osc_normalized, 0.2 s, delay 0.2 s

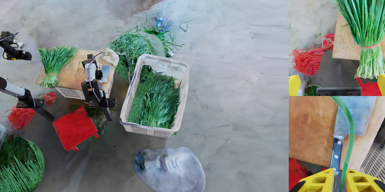R 162 -247 104, 13 1 -99, 15 -99 1, 11. L 243 277 252, 24 0 -97, -1 -100 0, 94. Camera -618 -603 1333, 46 0 -89, -1 -100 0

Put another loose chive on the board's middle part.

[0.017, 0.334, -0.025, -0.004, -0.006, 0.004, 0.83, 0.000, 0.000, 0.000, 0.000, 0.000, 0.000, -1.00]
